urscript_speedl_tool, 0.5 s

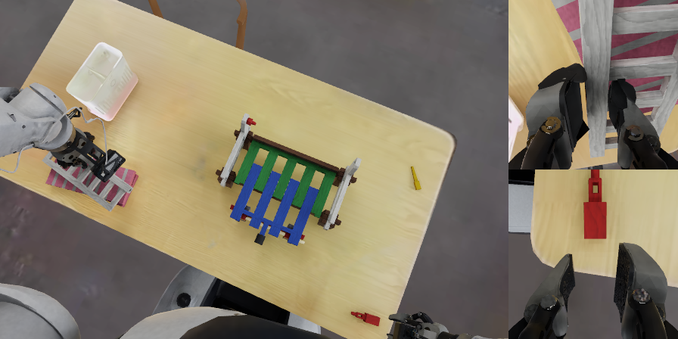R 315 870 -157, -57 81 16, 29 1 96, 32. L -411 844 231, -4 100 -7, -57 -7 -82, 16. Camera 920, 0 97 24, 100 0 0

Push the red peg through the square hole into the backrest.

speedl(in_tool([0.000, 0.000, 0.000, 0.00, 0.00, 0.00]), a=5) # right
rq_move(189) # right
speedl(in_tool([-0.002, 0.000, -0.019, 0.00, -0.01, 0.00]), a=5) # left
rq_move(255) # left
